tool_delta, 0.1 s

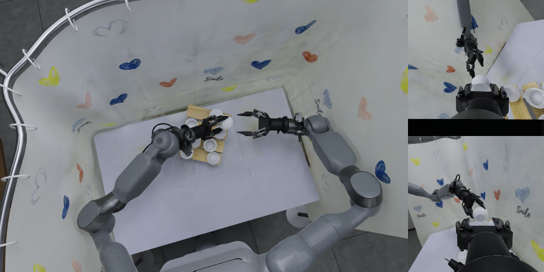R 144 1295 306, -100 8 5, 6 15 99, 76. L 85 1297 309, 80 46 38, -20 81 -55, 61. Camera 1587, 0 98 19, 100 0 0

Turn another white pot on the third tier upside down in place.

R502501500500500500501 L499502499509504485493
